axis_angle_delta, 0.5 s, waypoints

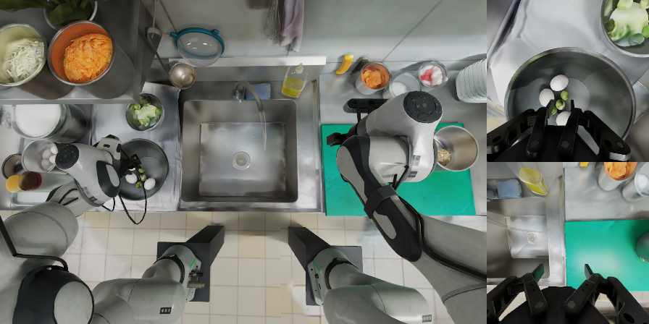R 456 -302 240, 0 1 -100, 0 -100 -1, 88. L 381 495 87, 1 0 -100, 59 -81 0, 41. Camera 299 0 1018, 12 5 -99, 1 -100 -5

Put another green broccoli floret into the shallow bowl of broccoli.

right position: -0.1 0.0 0.1; gripper: 8.8
left position: -0.1 -0.2 -1.2; rotation: -0.37 0.76 0.52 0.3; gripper: 4.1
